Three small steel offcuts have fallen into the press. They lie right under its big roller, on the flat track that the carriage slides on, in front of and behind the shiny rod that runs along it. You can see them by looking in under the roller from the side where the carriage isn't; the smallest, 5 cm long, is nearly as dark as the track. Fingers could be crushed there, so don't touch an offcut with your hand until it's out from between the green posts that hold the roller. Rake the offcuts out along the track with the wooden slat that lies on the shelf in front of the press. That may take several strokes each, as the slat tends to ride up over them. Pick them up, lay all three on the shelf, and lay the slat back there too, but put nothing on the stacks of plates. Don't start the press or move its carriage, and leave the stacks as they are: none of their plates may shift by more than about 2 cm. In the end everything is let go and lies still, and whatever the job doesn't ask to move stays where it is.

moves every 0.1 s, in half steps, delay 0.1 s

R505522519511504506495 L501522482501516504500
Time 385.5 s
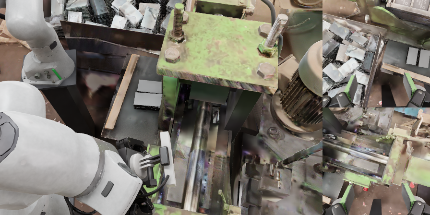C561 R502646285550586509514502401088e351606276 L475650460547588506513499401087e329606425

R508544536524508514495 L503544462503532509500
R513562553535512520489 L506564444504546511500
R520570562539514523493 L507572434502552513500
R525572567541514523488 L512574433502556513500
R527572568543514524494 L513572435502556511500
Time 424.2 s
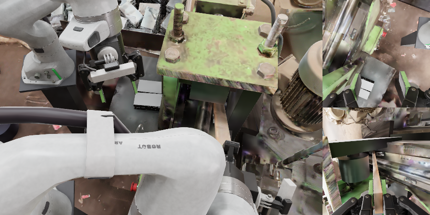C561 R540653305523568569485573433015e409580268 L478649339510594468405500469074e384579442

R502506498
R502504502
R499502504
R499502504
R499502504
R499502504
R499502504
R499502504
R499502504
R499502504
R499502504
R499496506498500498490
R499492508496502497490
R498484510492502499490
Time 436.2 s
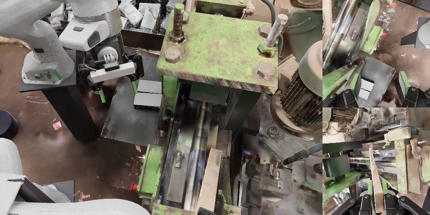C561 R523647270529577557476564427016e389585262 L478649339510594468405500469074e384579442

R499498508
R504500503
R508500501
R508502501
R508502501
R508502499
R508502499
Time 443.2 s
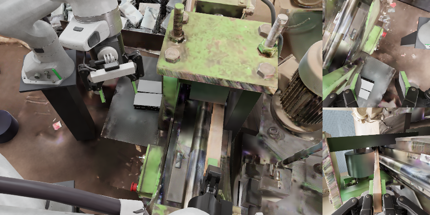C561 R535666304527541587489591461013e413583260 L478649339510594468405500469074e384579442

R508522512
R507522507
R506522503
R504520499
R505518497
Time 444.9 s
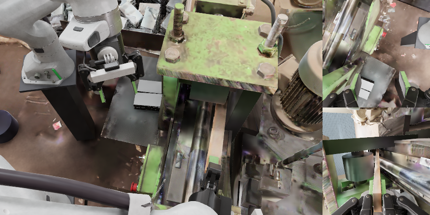C561 R537670306530540587489592461013e416582262 L478649339510594468405500469074e384579442

R502500514
R502498514
R500500512
R500500510
R500504510498498502490
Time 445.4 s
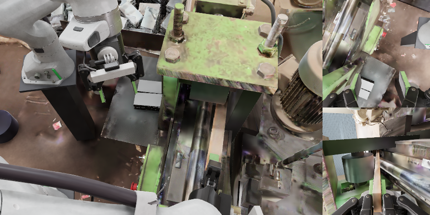C561 R537671308530539587490592462013e417582263 L478649339510594468405500469074e384579442

R502506511493498505490
R503506509487498506490
R503506509485498505490
R498506510486496508490
R492506511490494508490
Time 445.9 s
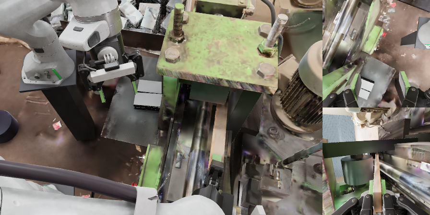C561 R539671308531542585490591459013e417582263 L478649338510594468405500469074e384579442

R488508512492494509490
R486510512492494509490
R486510512492496509490
R488508512495496507490
R488508512497496508490
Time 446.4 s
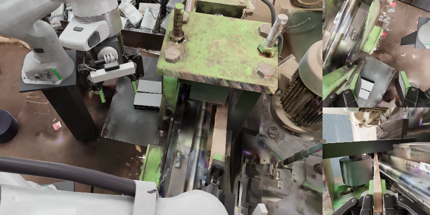C561 R539670308531544585490590457013e417582263 L478649338510594468405500469074e384579442

R488510512497496508490
R488510512497496508490
R488508512497496506490
R488510510497496506490
R488510510497496506490
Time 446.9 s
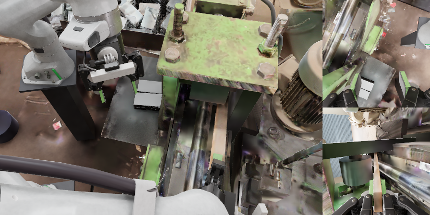C561 R539670308530544585489590457013e416582263 L478649338510594468405500469074e384579442

R488510510497496506490
R484508509491498505490
R480508509487500506490
R477504506485500505490
R473502501487500506490
R470498497487500506490
R469496493485500505490
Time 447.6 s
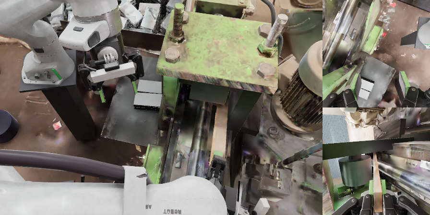C561 R539668309530549582487587453014e413582263 L478649338510594468405500469074e384579442

R468488486483498505490
R467482480481498505490
R470476474479498506490
R473470471479500506490
R479466470477500506490
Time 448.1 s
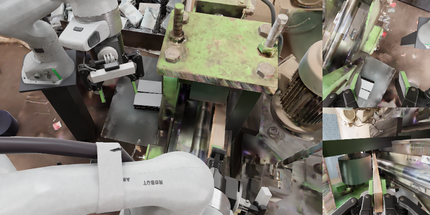C561 R537662310528558577485582444015e408582261 L478649338510594468405500469074e384579442

R483464469477502506490
R486472461481502507490
R488482453485502505490
R488496453489502506490
R489504456493502505490
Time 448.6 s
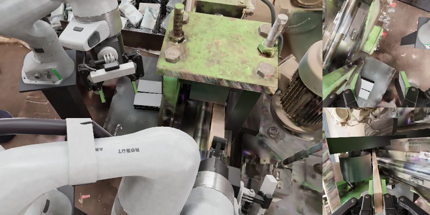C561 R536655309527565572484576437015e403582262 L478649338510594468405500469074e384579442

R488508461493502505490
R488510463493502505490
R490510464493502505490
R490510464493502505490
R489508470495502503490
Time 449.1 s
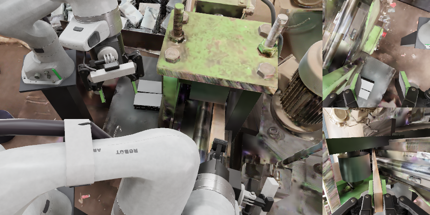C561 R536655307526566570483575436016e403582262 L478649338510594468405500469074e384579442

R492506478
R494504489
R496504499
R497504504
R497504504
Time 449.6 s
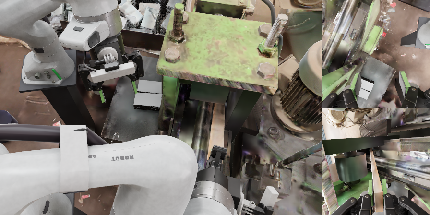C561 R535656304526567569481574435016e402583262 L478649338510594468405500469074e384579442

R497504504
R497504504
R497504504
R497504504
R497502504
R497502506
R499502506
R499502506
R499502506
R499500506
R500494502500496502490
R500488498
R496478489493496503490
R493470481491496505490
R491462468489496506490
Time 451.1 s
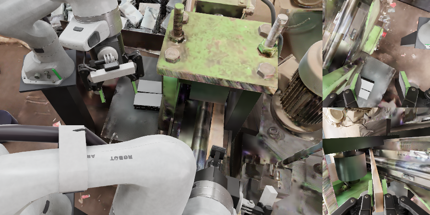C561 R534655304525569568482573434017e401583261 L478649338510594468405500469074e384579442

R491456458487498506490
R490458441489498504490
R490462429491498505490
R486470416493500503490
R485476408
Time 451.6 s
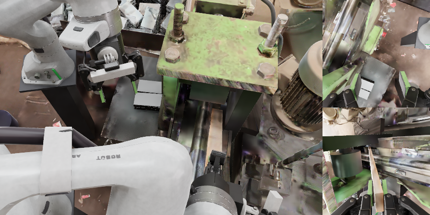C561 R532651296522573564482568429018e399583260 L478649338510594468405500469074e384579442

R486480406
R489480413
R494480428
R498480439
R501480447498494498490
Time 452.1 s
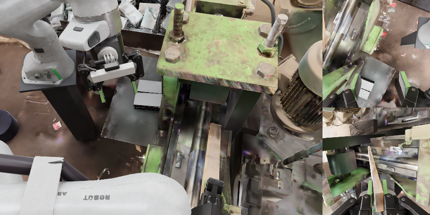C561 R529651283522574564479568429018e397584260 L478649338510594468405500469074e384579442

R502480452498494498490
R502482454496494497490
R505484462496496497490
R506484467496496497490
R506484467494496497490
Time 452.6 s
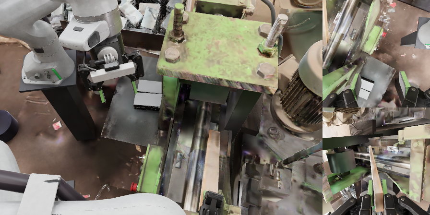C561 R528651279522573565479568430017e397584259 L478649338510594468405500469074e384579442

R505484462494496497490
R505486462494496497490
R505486462494496497490
R506486467494496497490
R507486471494496497490
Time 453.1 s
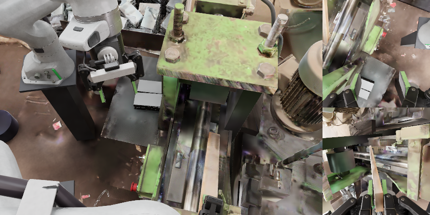C561 R528650277522573565479568430017e397584259 L478649338510594468405500469074e384579442

R507486473494496497490
R508486475494496497490
R508490477496496497490
R511494486
R511500496
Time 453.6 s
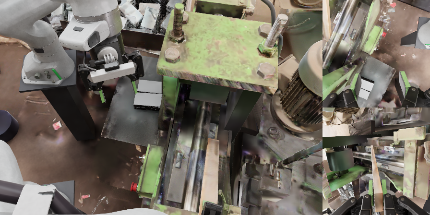C561 R527648273522574564482567428015e397584259 L478649338510594468405500469074e384579442

R512504502
R509506506
R507506505
R505506505
R505506505
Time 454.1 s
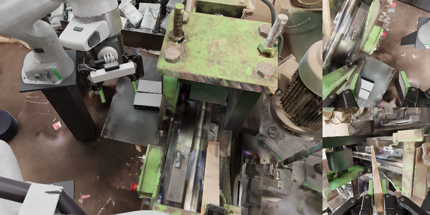C561 R528648273521574564482567428015e399583260 L478649338510594468405500469074e384579442

R505506505
R505506505
R505506505
R505506507
R505506507
R505506507
R505506507
R509506506513500498490
R516508503525498498490
R525486523516498499490
R531460544506496503490
R537434569493496503490
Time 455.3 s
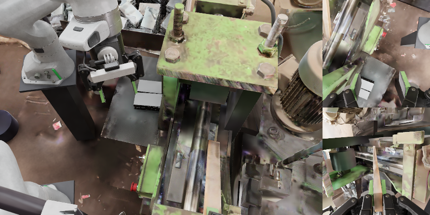C561 R530649272521570568483571432014e403583262 L478649339510594468405500469074e384579442

R539422582489496504490
R531426593489500506490
R524430596489502506490
R511442575495504505490
R509446577495504503490
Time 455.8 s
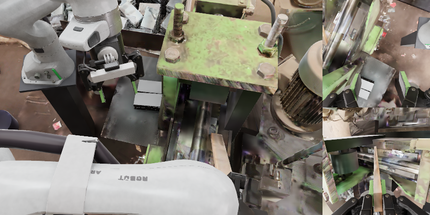C561 R537641287516578560484562424013e408581266 L478649339510594468405500469074e384579442

R509448579493506503490
R506450570496506501490
R507450578496506501490
R509450577496506501490
R507454574495508503490
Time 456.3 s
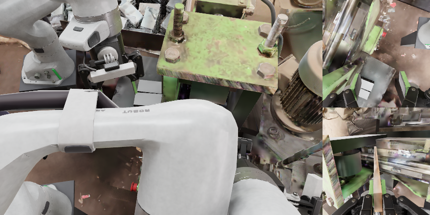C561 R540637298514582555484557419013e410580269 L478649339510594468405500469074e384579442

R506462572495506503490
R503470565498506502490
R500480561500506502490
R495488554502506502490
R492494545502506502490
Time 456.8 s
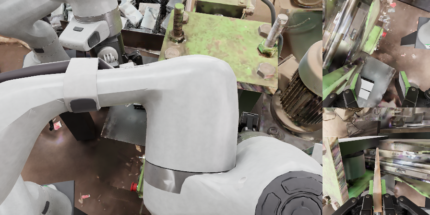C561 R542633305515585551483553417013e412580272 L478649339510594468405500469074e384579442

R489498541503506505490
R488506536503504505490
R486512536503504505490
R486518534501504504490
R486520534501504504490
R487520540493504507490
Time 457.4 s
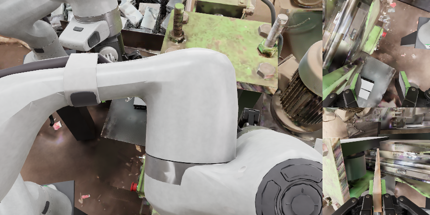C561 R543633305516585550483552416013e413580272 L478649339510594468405500469074e384579442

R488518545486504510490
R486518544488504510490
R486518544492504509490
R483522538496504510490
R480524535500502510490
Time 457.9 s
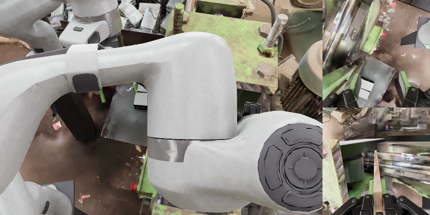C561 R544632307516588544482547413013e413580273 L478649339510594468405500469074e384579442

R478524535500502510490
R476524534500502510490
R476524534500502510490
R476524534500502510490
R476524534500502510490
R476524534500502510490
R476524534500502510490
R476524534500502510490
R476524534500502510490
R500500500500500500490
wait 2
R497500504
R493498503
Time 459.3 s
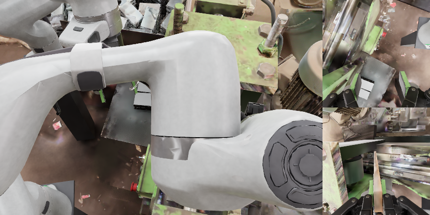C561 R545633306517588544482546413014e414580274 L478649339510594468405500469074e384579442

R493498505
R491498505
R491498505
R488468500
R483436495
R472456483517502493490
R462478471533506487490
R456510470546508482490
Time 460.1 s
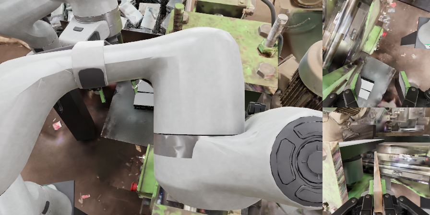C561 R546633304516588544482546413013e414580274 L478649339510594468405500469074e384579442

R447530479557508477490
R445540503556506479490
R447540523551504485490
R500500500500500500490
R500500500500500500490
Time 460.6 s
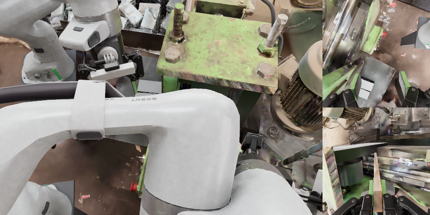C561 R546640297522581554483558420014e412580271 L478649339510594468405500469074e384579442

R500490502
R497490504
R496490501
R496492501
R494492501
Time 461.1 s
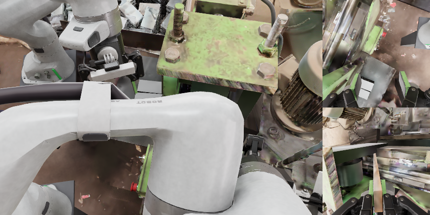C561 R546639297522582554483557420014e412580271 L478649339510594468405500469074e384579442

R494492501
R485474479
R477456457
R464456439509502497490
R455462431517504495490
R450470439524504490490
R455468468524502490490
R453468488526500488490
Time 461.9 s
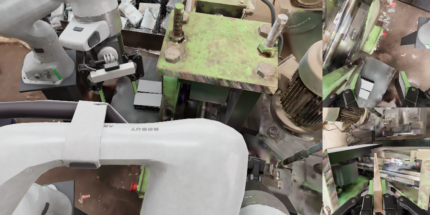C561 R544639284523581553481557421013e410580269 L478649339510594468405500469074e384579442

R455466500529500487490
R459466503531500487490
R463464504531500485490
R466460506531502485490
R470456509531502485490
